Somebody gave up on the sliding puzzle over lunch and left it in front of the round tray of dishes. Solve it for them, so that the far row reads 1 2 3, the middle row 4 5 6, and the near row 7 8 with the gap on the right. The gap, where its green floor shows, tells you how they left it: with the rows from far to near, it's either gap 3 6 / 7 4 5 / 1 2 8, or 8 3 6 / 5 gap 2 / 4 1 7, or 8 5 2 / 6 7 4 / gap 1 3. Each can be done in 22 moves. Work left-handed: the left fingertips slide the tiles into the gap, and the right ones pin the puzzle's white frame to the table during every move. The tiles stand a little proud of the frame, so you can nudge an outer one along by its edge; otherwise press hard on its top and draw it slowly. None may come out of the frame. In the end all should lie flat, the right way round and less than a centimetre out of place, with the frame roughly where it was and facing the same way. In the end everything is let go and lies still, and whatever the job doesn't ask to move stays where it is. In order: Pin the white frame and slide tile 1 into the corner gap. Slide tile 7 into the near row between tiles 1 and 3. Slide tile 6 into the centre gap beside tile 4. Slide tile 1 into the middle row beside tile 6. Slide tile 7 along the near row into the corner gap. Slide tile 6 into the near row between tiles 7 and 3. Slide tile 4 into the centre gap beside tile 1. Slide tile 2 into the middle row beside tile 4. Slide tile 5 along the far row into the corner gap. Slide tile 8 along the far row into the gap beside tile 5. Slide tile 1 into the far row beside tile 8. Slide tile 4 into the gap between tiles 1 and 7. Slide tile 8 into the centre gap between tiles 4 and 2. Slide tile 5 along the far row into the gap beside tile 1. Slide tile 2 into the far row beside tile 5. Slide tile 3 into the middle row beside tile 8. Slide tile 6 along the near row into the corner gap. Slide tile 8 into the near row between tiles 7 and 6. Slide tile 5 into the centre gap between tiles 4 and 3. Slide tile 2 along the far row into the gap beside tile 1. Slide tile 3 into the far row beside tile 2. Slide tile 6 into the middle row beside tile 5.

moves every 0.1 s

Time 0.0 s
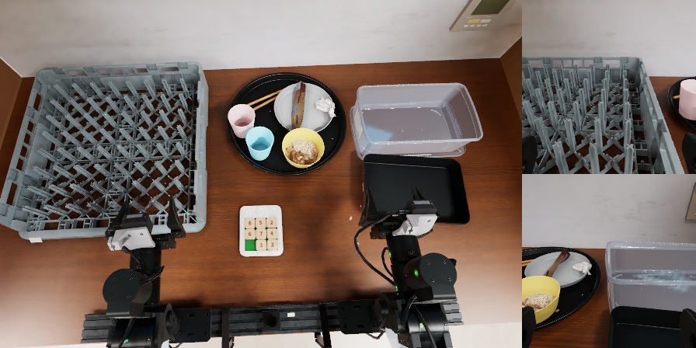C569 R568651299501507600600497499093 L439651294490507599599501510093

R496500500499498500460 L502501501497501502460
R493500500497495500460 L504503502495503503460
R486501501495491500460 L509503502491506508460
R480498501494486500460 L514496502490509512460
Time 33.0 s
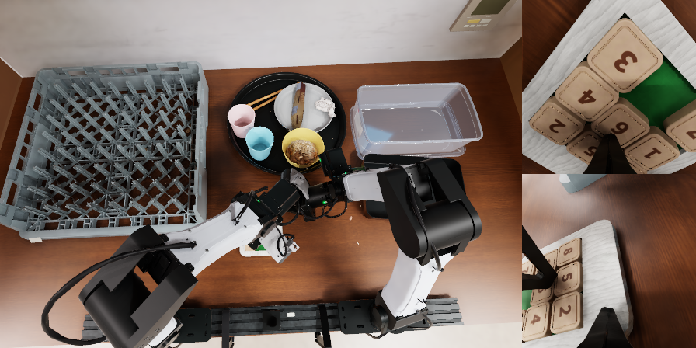C569 R509696301413548487512545589000 L498697288503599511429509431000

R507514501500502492500 L487519490493499508500
R507514501500502492500 L488519486492500508500
R507514501500502492500 L488519482492501509500
R507514501500502492500 L489518479492502509500
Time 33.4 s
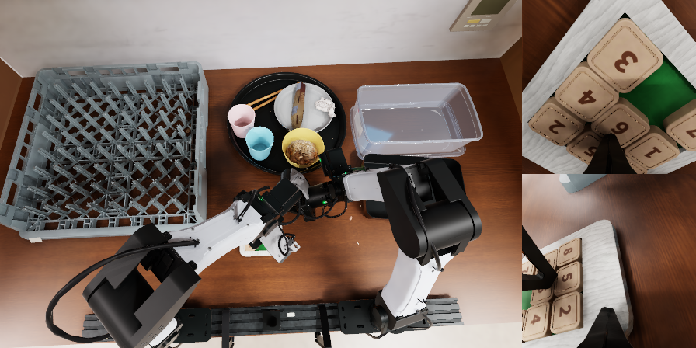C569 R509696301413548487512545589000 L498697288501599510428508431000

R507515501500502492500 L489518476491503509500
R507514501500502492500 L489518473490503509500
R507514501500502492500 L489518469488503508500
R507514501500502492500 L489518466487503508500
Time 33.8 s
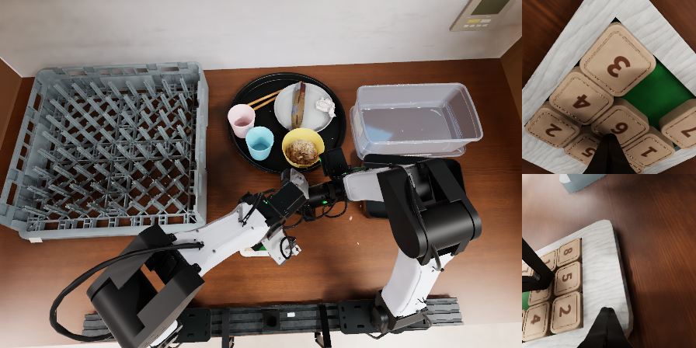C569 R509696301413548487512545589000 L497696287496599512427505432000

R507514501500502492500 L489518464487503508500
R507514501500502492500 L490518463486503507500
R507514501500502492500 L490518463486503507500
R507514501500502492500 L491518462486503507500
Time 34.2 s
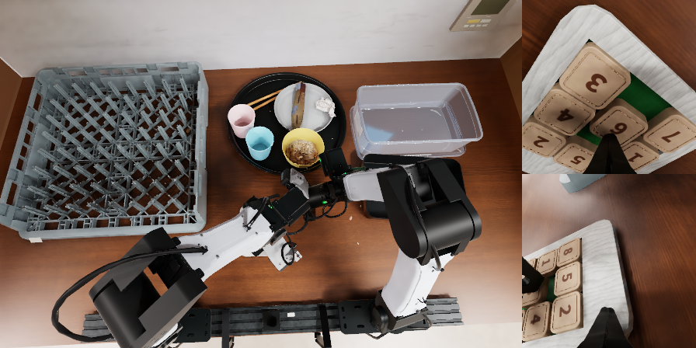C569 R509696301413548487512545589000 L497696283492599511425502434000

R507514501500502492500 L491517461485503507500
R507514501500502492500 L491517461485502506500
R507514501500502492500 L491517462485502506500
R507514501500502492500 L491517462485501506500
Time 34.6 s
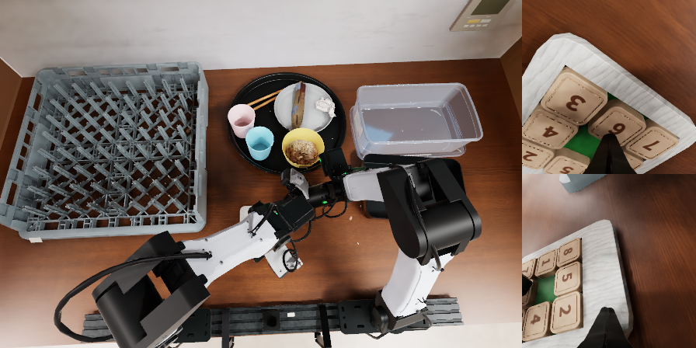C569 R509696301413548487512545589000 L497696280489599509423498436000

R507514501500502492500 L491517462486501506500
R507514501500502492500 L491517465486501505500
R507514501500502492500 L491517466485501504500
R507514501500502492500 L495507478489499498500
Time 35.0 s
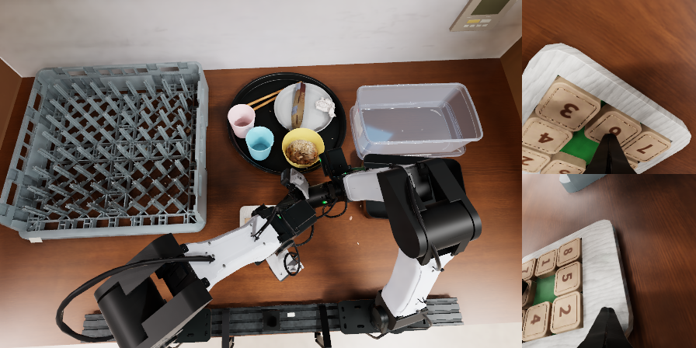C569 R509696301413548487512545589000 L497696279487599510423497436000

R507514501500502492500 L499498488492497493500
R507514501500502492500 L503489497496495489500
R507514501500502492500 L507480507500494485500
R507514501500502492500 L518479514503495482500
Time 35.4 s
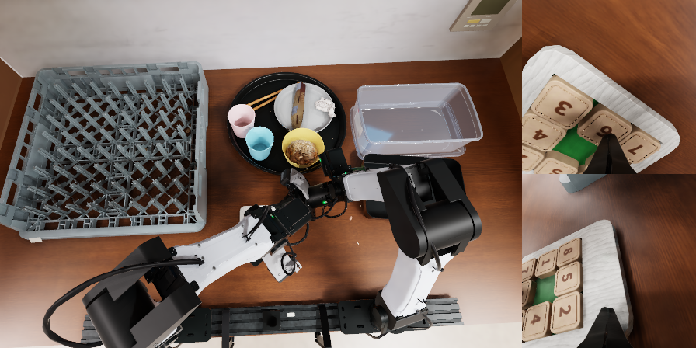C569 R509696301413548487512545589000 L496696277492599507425498434000

R507514501500502492500 L528480516504496479500
R507514501500502492500 L531485511502498480500
R507514501500502492500 L527487508500499482500
R507514501500502492500 L521488506499499486500
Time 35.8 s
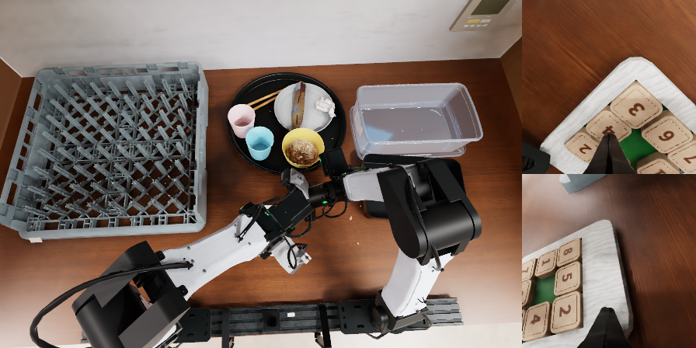C569 R509696301413548487512545589000 L506692282512599512428517433000

R507514501500502492500 L515494504498499490500
R507514501500502492500 L512499504498500492500
R507514501500502492500 L510503504498499494500
R507514501500502492500 L506506502497500496500
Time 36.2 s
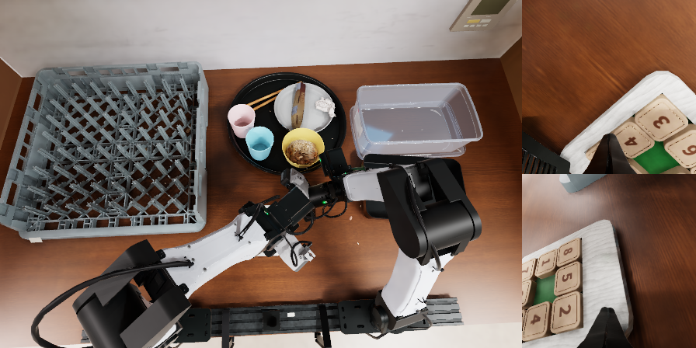C569 R509696301413548487512545589000 L510692283519597512429522433000

R507514501500502492500 L504508501496500497500
R507514501500502492500 L504508501496500497500
R507514501500502492500 L504508501496500497500
R507514501500502492500 L504508501497500498500
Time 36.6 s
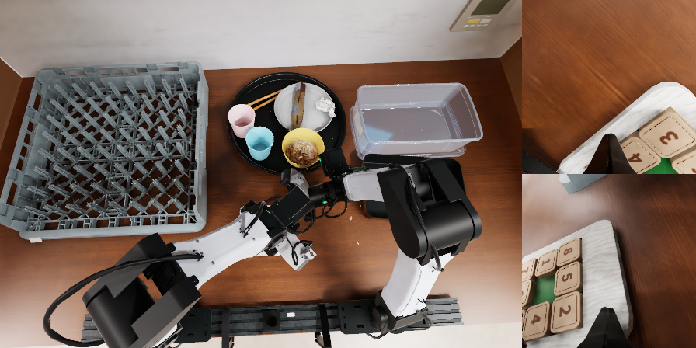C569 R509696301413548487512545589000 L511695284520597510429521433000

R507514501500502492500 L503505501497500498500
R507514501500502492500 L501502501498500498500
R507514501500502492500 L502500501498500498500
R507514501500502492500 L501499502
R507514501500502492500 L501499502
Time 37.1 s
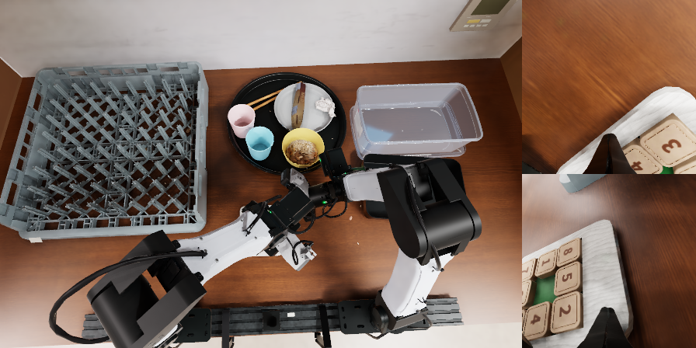C569 R509696301413548487512545589000 L511696284520598509429521433000

R506514501500502492500 L501499502
R507514501500502492500 L502499501
R507514501500502492500 L502499501
R507514501500502492500 L502498501
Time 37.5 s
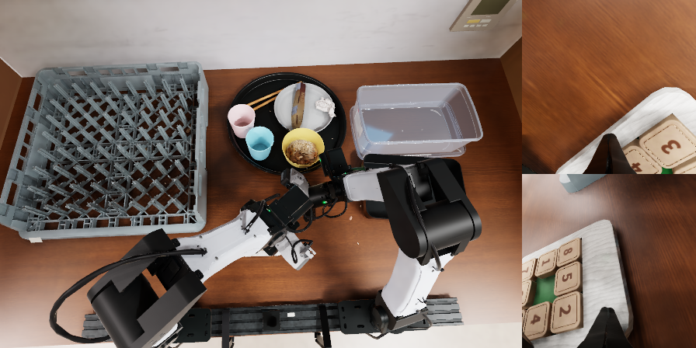C569 R509696301413548487512545589000 L511696284521598508430520432000

R507514501500502492500 L502498502
R507514501500502492500 L502498502
R507514501500502492500 L502498502
R507514501500502492500 L502498502
R507514501500502492500 L502503502
R507514501500502492500 L501508502500500501500
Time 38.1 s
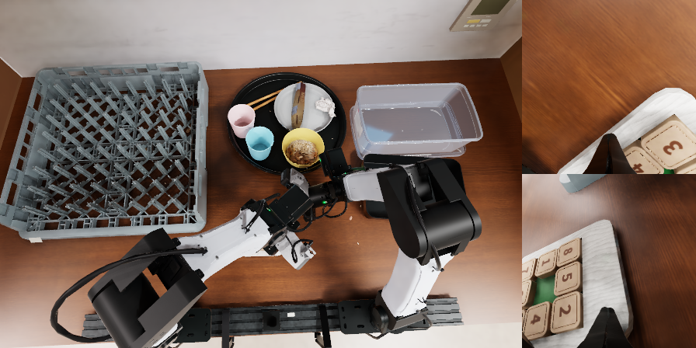C569 R509696301413548487512545589000 L512697284521597508430520432000

R507514501500502492500 L500507499
R507514501500502492500 L499505497499501501500
R507514501500502492500 L493501497499501502500
R507514501500502492500 L487496498499501503500
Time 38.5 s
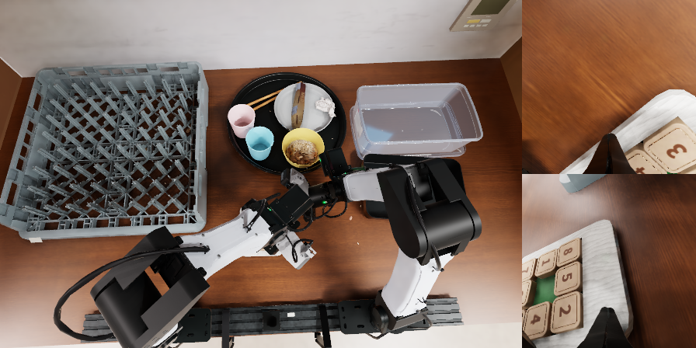C569 R509696301413548487512545589000 L512697284521597507429520432000

R507514501500502492500 L481496499498501505500
R507514501500502492500 L476495500497501506500
R507514501500502492500 L478494501498501505500
R507514501500502492500 L483492504500501503500
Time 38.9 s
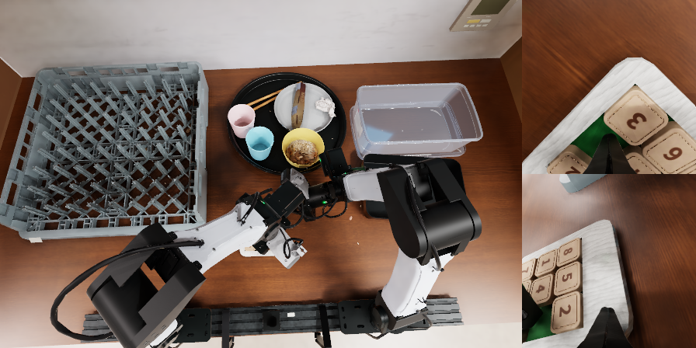C569 R509696301413548487512545589000 L504698283513599501428510431000

R507514501500502492500 L494481504504501498500
R507514501500502492500 L501471505507501495500
R507514501500502492500 L500479518512499497500
R507514501500502492500 L498493531515497499500
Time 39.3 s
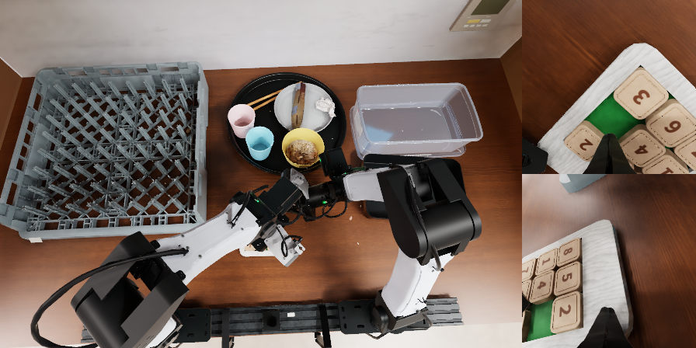C569 R509696301413548487512545589000 L504693285517598505428515432000

R507514501500502492500 L495504538516496503500
R507514501500502492500 L493510535515496505500
R507514501500502492500 L494514530513496506500
R507514501500502492500 L494509520509497504500
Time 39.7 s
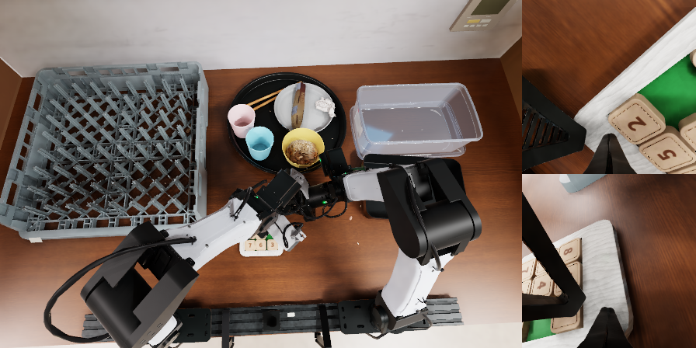C569 R509696301413548487512545589000 L506695296518596521431527433000

R507514501500502492500 L493505509505498504500
R507514501500502492500 L494506504503499504500
R507514501500502492500 L495511502501499504500
R507514501500502492500 L495510500500499504500
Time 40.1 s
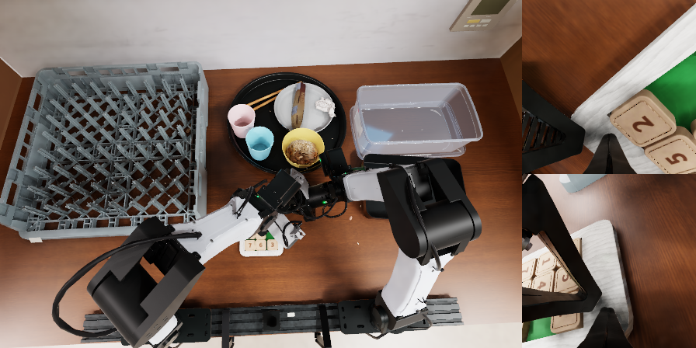C569 R509696301413548487512545589000 L505697298515596523431527433000

R507514501500502492500 L496506497500500503500
R507514501500502492500 L498500492500500503500
R507514501500502492500 L499496486499500503500
R506514501500502492500 L500495480498500504500
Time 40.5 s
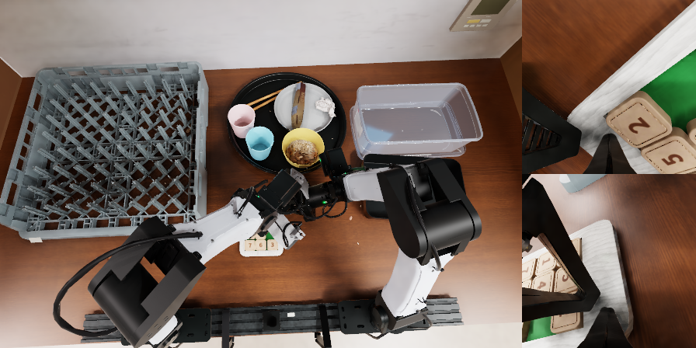C569 R509696301413548487512545589000 L505697298515596522431526433000

R507514501500502492500 L500494475497499504500
R507514501500502492500 L502494477498499503500
R507514501500502492500 L503492481499498501500
R507514501500502492500 L503481490503498498500
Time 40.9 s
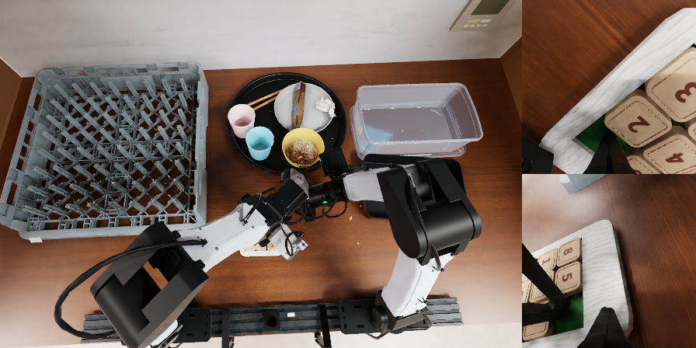C569 R509696301413548487512545589000 L505697290510598516429518432000

R507514501500502492500 L503471497506498495500
R507514501500502492500 L492473504505499497500
R507514501500502492500 L482481506503499500500
R507514501500502492500 L477490507501500503500
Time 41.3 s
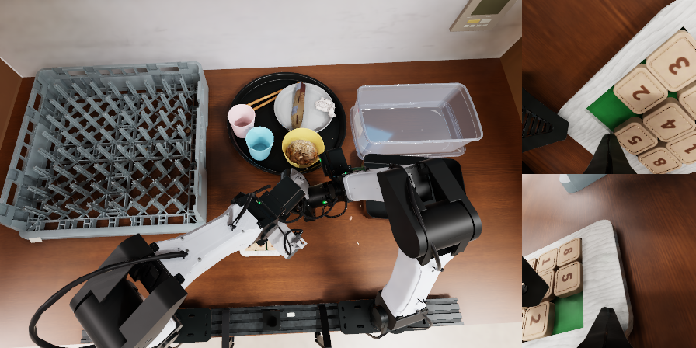C569 R509696301413548487512545589000 L503691292511598519430521431000

R507514501500502492500 L480498505500500503500
R506514501500502492500 L486502502499501503500
R507514501500502492500 L490505499499501503500
R507514501500502492500 L491508497498501504500
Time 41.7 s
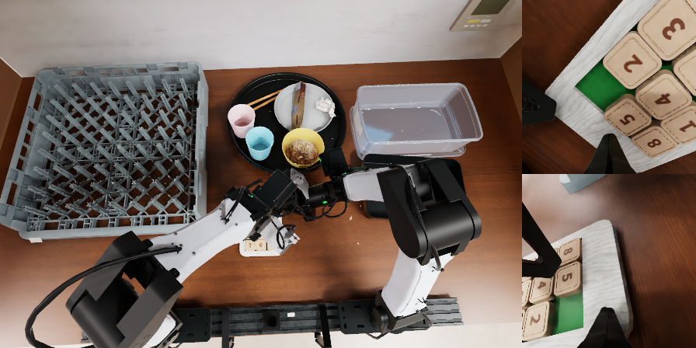C569 R509696301413548487512545589000 L499691293509598518430519431000

R507514501500502492500 L491510496497501504500
R507514501500502492500 L490511496497501504500
R507514501500502492500 L490510497497500504500
R507514501500502492500 L491510497497500504500
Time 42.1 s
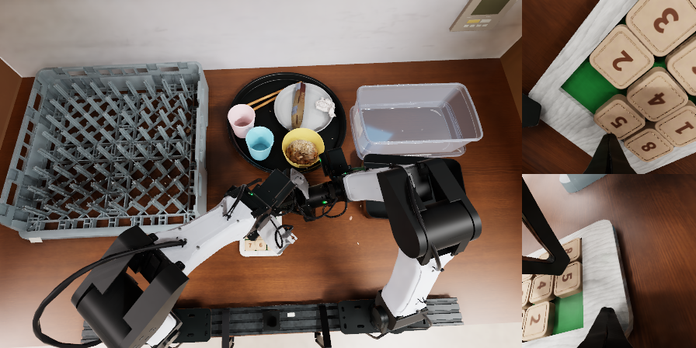C569 R509696301413548487512545589000 L497694293507599516429516431000

R507514501500502492500 L493508497498500503500
R507514501500502492500 L495505497
R507514501500502492500 L496502497
R507514501500502492500 L496502497
R507514501500502492500 L495503497
R507514501500502492500 L496502497
R507514501500502492500 L496503497
R507514501500502492500 L496502497
R507514501500502492500 L496502497
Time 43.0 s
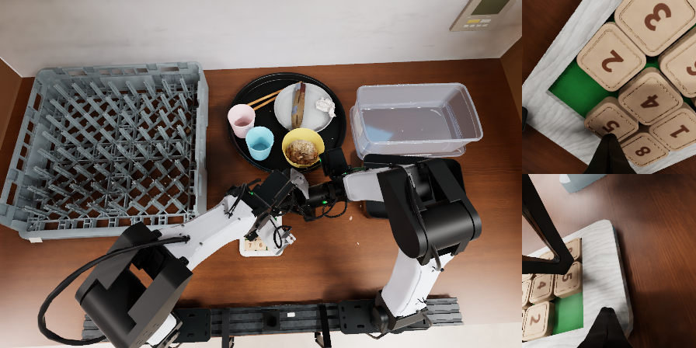C569 R509696301413548487512545589000 L496695293505599514429514431000

R507514501500502492500 L497502498
R506514501500502492500 L498501499
R507514501500502492500
R507514501500502492500
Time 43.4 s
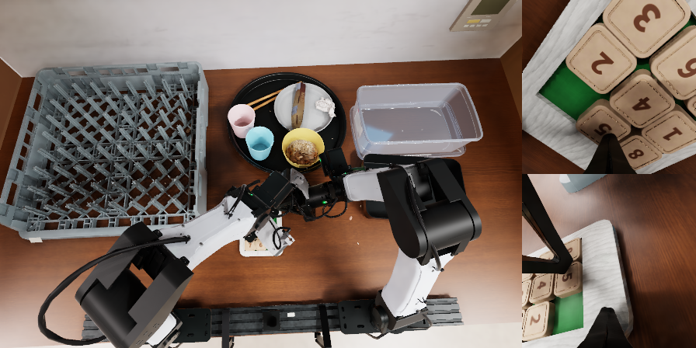C569 R509696301413548487512545589000 L496696292505599514429513431000

R507514501500502492500
R507514501500502492500
R507514501500502492500 L497509494497501504500
R507514501500502492500 L495520487493502507500
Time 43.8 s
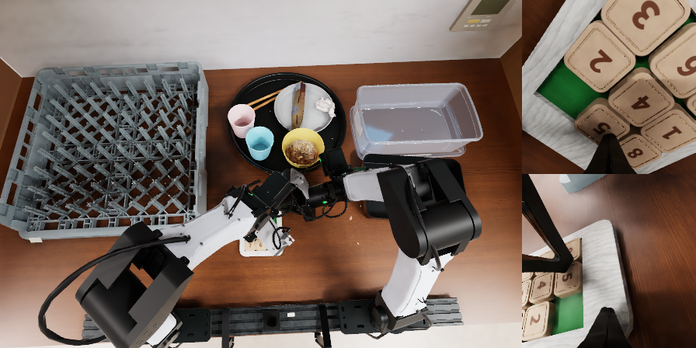C569 R509696301413548487512545589000 L495696292504599513429512431000

R507514501500502492500 L500519483493505506500
R507514501500502492500 L505517478494507506500
R507514501500502492500 L508517479495507504500
R507514501500502492500 L512517480495507502500
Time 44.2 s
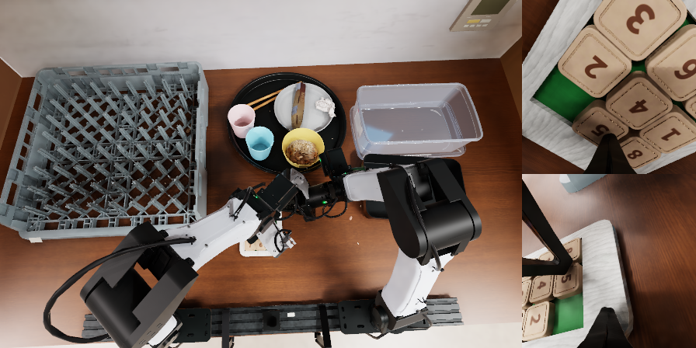C569 R509696301413548487511545589000 L496696292500599516426511433000

R507514501500502492500 L515518481494506499500
R507514501500502492500 L518518480493506498500
R507514501500502492500 L521518481493505496500
R507514501500502492500 L523519481494505495500
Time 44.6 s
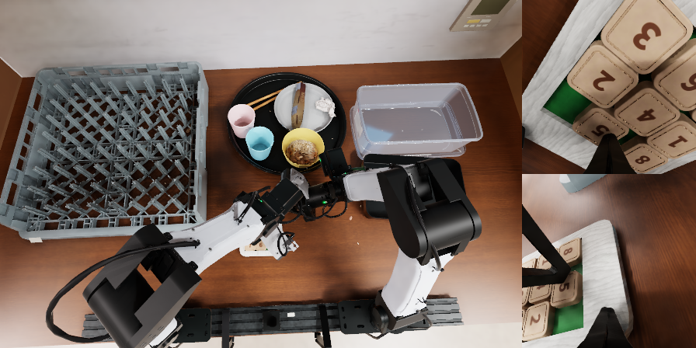C569 R509696301413548487511545589000 L498696292501598519424513436000

R507514501500502492500 L524519481494505495500
R507514501500502492500 L522520480493504495500
R507514501500502492500 L520520480493503496500
R507514501500502492500 L520520480493502495500
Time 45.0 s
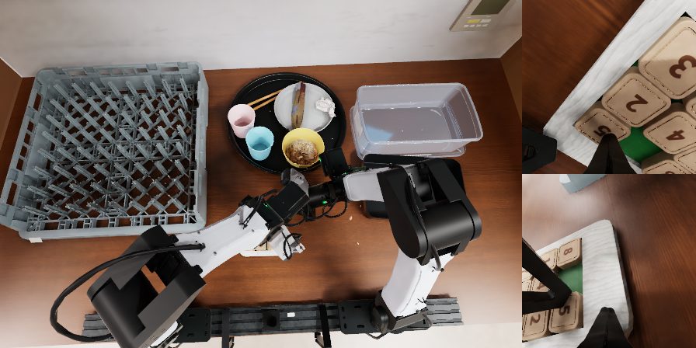C569 R509696301413548487511545589000 L503696292505597523423518439000

R507514501500502492500 L520520480493502495500
R506514501500502492500 L522521480492502494500
R507514501500502492500 L520521479491503495500
R507514501500502492500 L517521479491503496500
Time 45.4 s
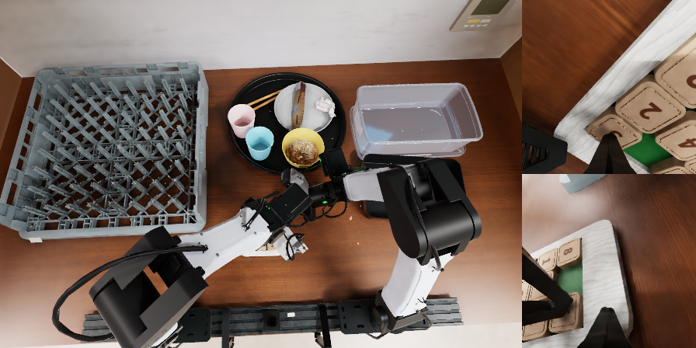C569 R509696301413548487511545589000 L505696293506597525424521439000

R507514501500502492500 L512510484492501494500
R507514501500502492500 L507499490493499492500
R507514501500502492500 L503489496495497491500
R507514501500502492500 L500479501497495489500
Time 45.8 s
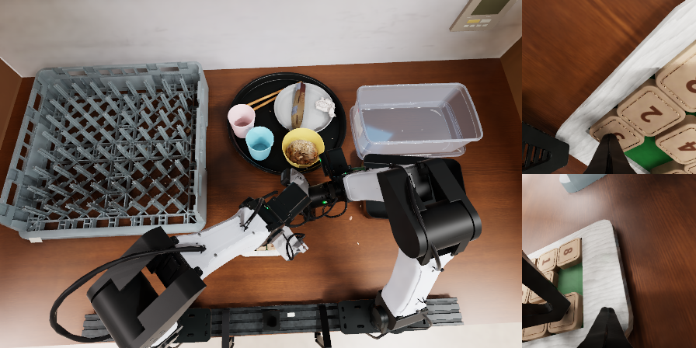C569 R509696301413548487511545589000 L505696292509597523425522437000

R506514501500502492500 L486478502496495494500
R507514501500502492500 L474481502495496500500
R507514501500502492500 L469488499494497503500
R507514501500502492500 L472491500494499503500
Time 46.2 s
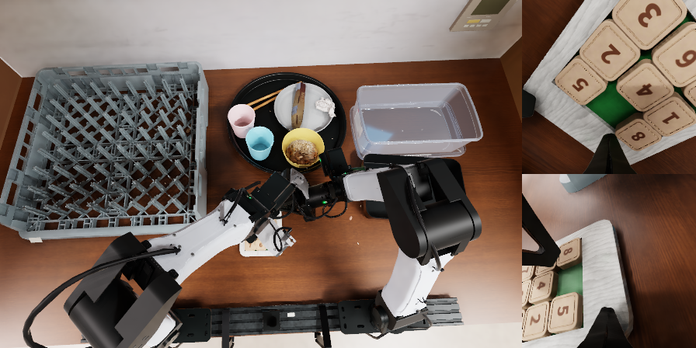C569 R509696301413548487511545589000 L495692292504598517429515431000

R507514501500502492500 L481491500496501502500
R507514501500502492500 L487497499496502501500
R507514501500502492500 L492501499496502501500
R507514501500502492500 L492504499496501501500
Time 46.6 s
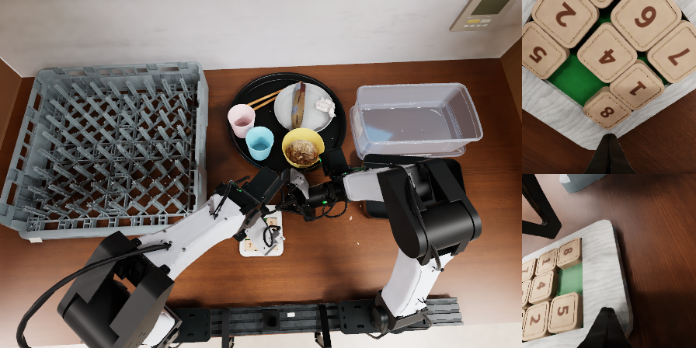C569 R509696301413548487511545589000 L488692292499599513429508430000

R507514501500502492500 L494506498495501501500
R507514501500502492500 L495507497495501501500
R507514501500502492500 L495508497495501501500
R507514501500502492500 L496508497495501501500
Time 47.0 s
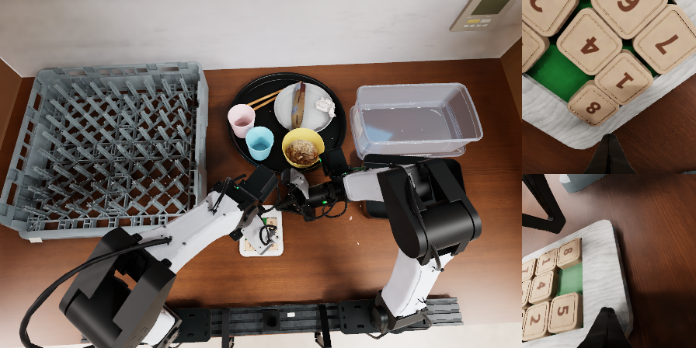C569 R509696301413548487511545589000 L485693292497599510429505430000

R507514501500502492500 L496508496495501501500
R507514501500502492500 L496509496495501501500
R507514501500502492500 L498506497496501501500
R507514501500502492500 L499505497496501500500
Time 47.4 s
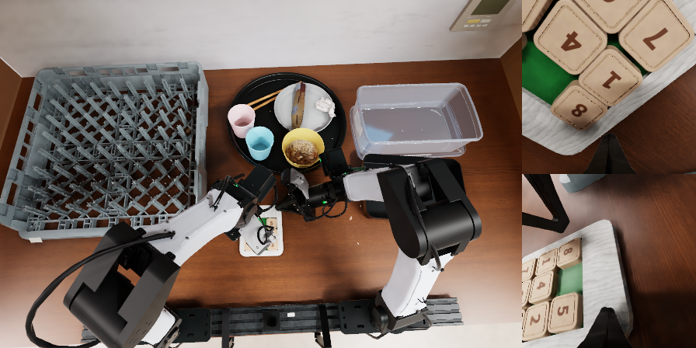C569 R509696301413548487511545589000 L484695292495600507428501430000

R507514501500502492500 L501503498
R507514501500502492500 L502502499
R507514501500502492500 L502502499
R507514501500502492500 L503502499
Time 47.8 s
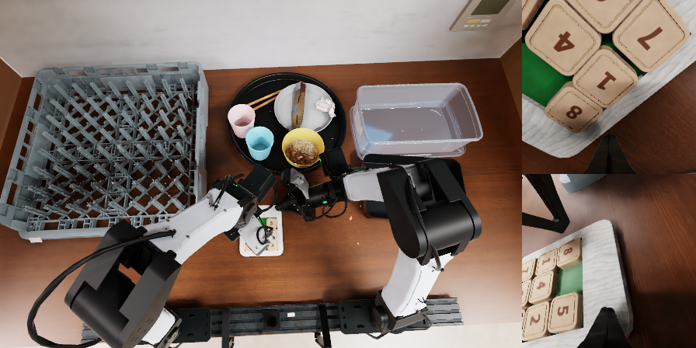C569 R509696301413548487511545589000 L483696291494600506428500431000

R507514501500502492500 L503501499
R507514501500502492500 L503500500
R507514501500502492500 L503499501
R507514501500502492500 L502499502
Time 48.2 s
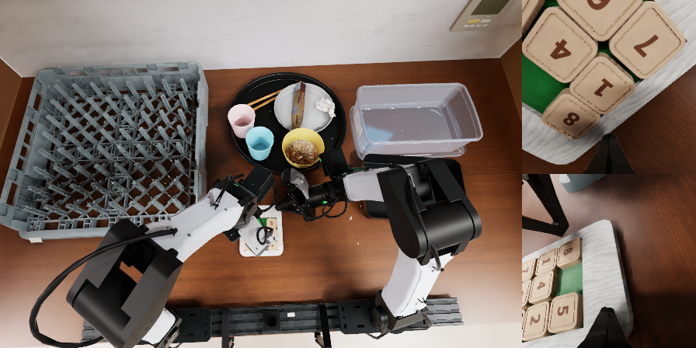C569 R509696301413548487511545589000 L484696290495600504428499431000

R507514501500502492500 L502499502
R507514501500502492500 L501498502
R507514501500502492500 L501498503
R507514501500502492500 L501498502
R507514501500502492500 L501499502
R507514501500502492500
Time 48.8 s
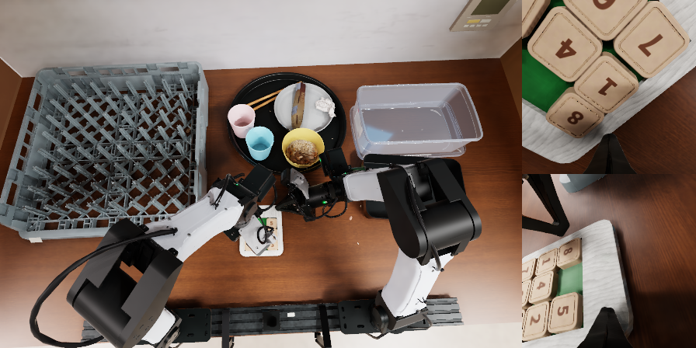C569 R509696301413548487511545589000 L484696291495600504428500431000

R507514501500502492500
R507514501500502492500
R506514501500502492500
R507514501500502492500 L500506500499500501500
R507514501500502492500 L500513500498500502500
R507514501500502492500 L501512500499500502500
R507514501500502492500 L503506501501500501500
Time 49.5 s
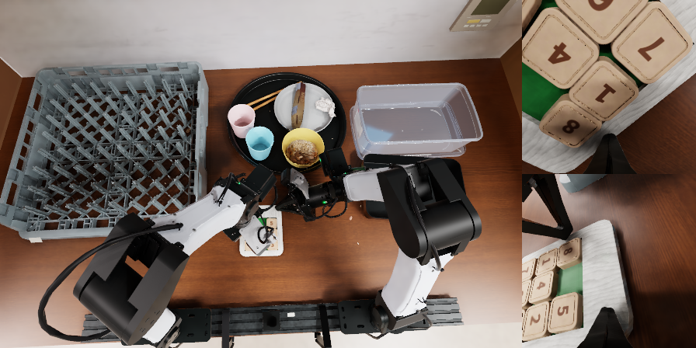C569 R509696301413548487511545589000 L484697291494600502428497431000

R507514501500502492500 L511502502504500498500
R507514501500502492500 L519499503506500496500
R507514501500502492500 L524500504508499495500
R507514501500502492500 L525500499506499495500
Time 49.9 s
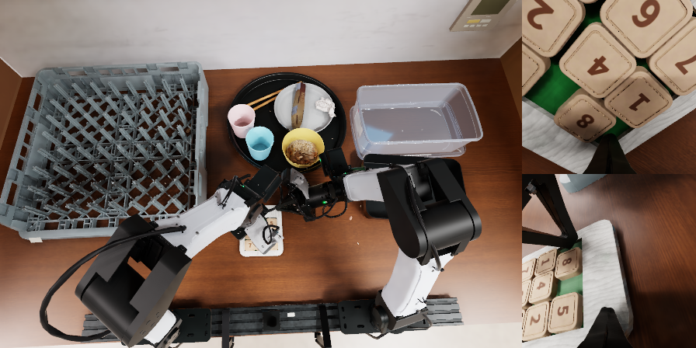C569 R509696301413548487511545589000 L489697293498600508428504431000

R507514501500502492500 L522500497505499496500
R507514501500502492500 L519501496504499497500
R507514501500502492500 L512487498505499496500
R507514501500502492500 L507474500506498495500
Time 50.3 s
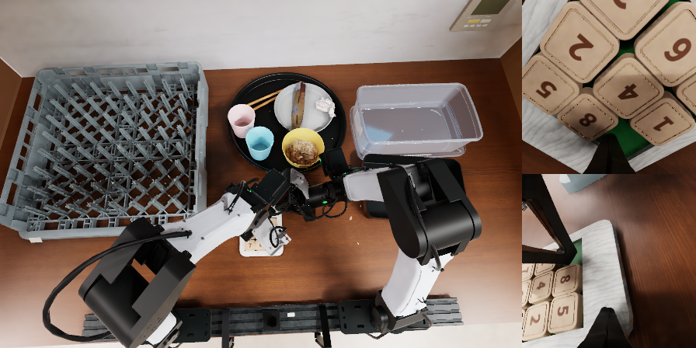C569 R509696301413548487511545589000 L493696293501599512428509431000

R507514501500502492500 L504473487499500493500
R506514501500502492500 L501477474491501492500
R507514501500502492500 L499499470484501495500
R507514501500502492500 L498517472482501498500
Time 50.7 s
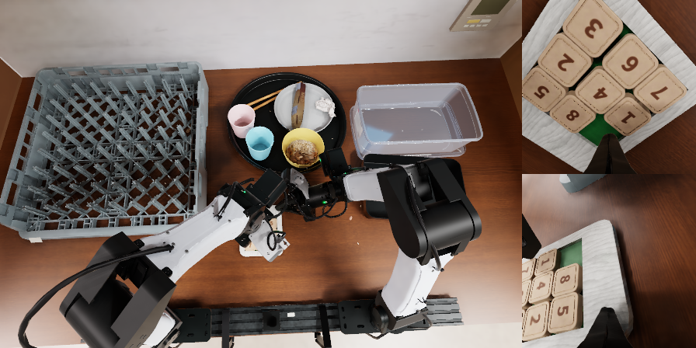C569 R509696301413548487511545589000 L492692286505600502428505431000

R507515501500502492500 L499517482488500499500
R506514501500502492500 L499512488492500500500
R507514501500502492500 L494512490493499502500
R507514501500502492500 L487521488490498506500
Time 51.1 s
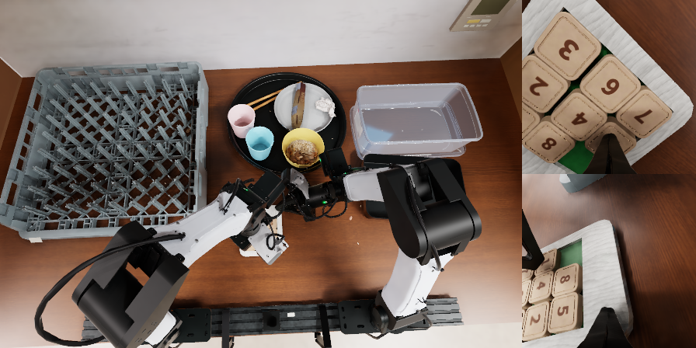C569 R509696301413548487511545589000 L491696283504600493429498430000

R507514501500502492500 L485518492492497505500
R507514501500502492500 L483514496494496504500
R507514501500502492500 L483514499497496504500
R507514501500502492500 L484515504499496504500
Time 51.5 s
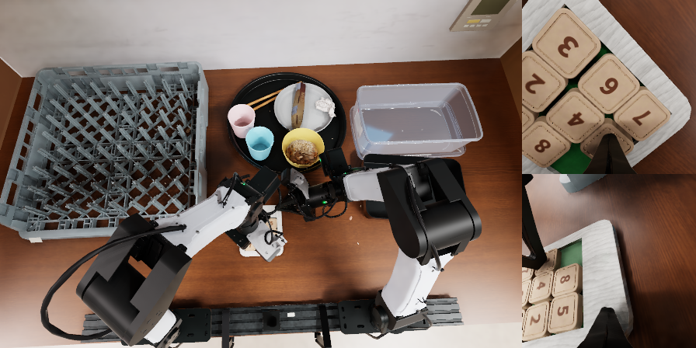C569 R509696301413548487511545589000 L491696283507599488431496428000

R507514501500502492500 L484515507501497505500
R507514501500502492500 L484515510503497505500
R507514501500502492500 L484515514505497505500
R507514501500502492500 L484516516506497505500
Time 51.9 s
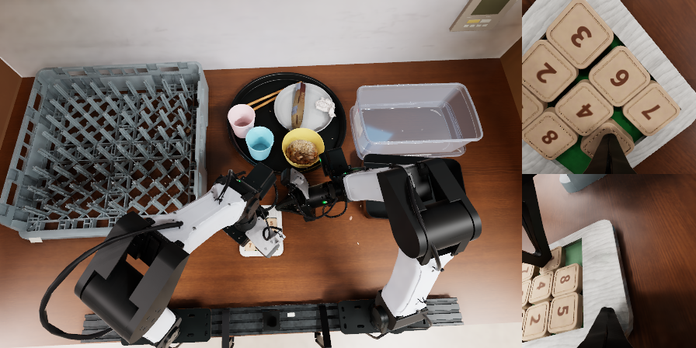C569 R509696301413548487511545589000 L491696286511599489433499426000

R506514501500502492500 L484516517506498505500
R507514501500502492500 L483516515506498506500
R507514501500502492500 L483517514506499506500
R507514501500502492500 L483517513505499506500
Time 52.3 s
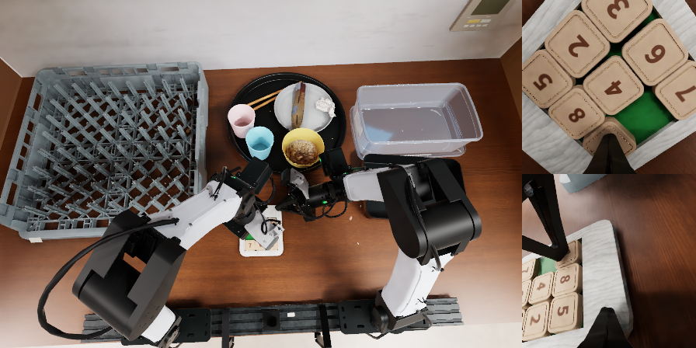C569 R509696301413548487511545589000 L492696291514599494435505424000

R507514501500502492500 L483517512505500506500
R507514501500502492500 L483517513505500506500
R507514501500502492500 L483517512505499507500
R507514501500502492500 L483517509504499508500
